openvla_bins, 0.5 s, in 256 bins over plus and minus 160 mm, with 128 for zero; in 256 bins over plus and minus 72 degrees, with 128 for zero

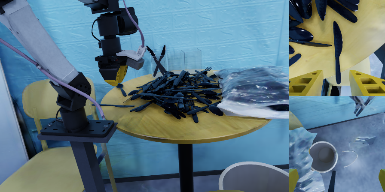R 523 -310 498, 23 60 77, 96 -2 -27, 94. L -86 -48 644, 11 92 38, -33 39 -86, 30. Camera 283, -12 -92 -38

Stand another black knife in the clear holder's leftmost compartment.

128 128 128 128 128 128 255 129 172 148 129 127 127 83
